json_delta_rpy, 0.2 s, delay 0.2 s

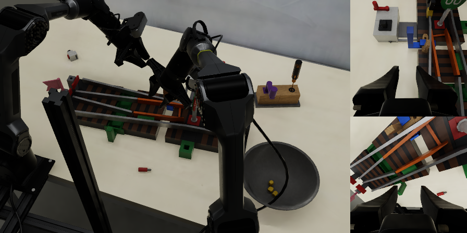R 284 15 138, -16 40 -90, -41 -86 -30, 38. L 412 126 132, 13 -63 -77, -98 -19 -1, 30. Camera -360 -317 960, 57 25 -78, 40 -92 0

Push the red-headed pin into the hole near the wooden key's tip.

{"right": {"position": {"x": -27.1, "y": 0.8, "z": -3.5}, "rotation": {"roll": -0.7, "pitch": -1.8, "yaw": 8.0}}}
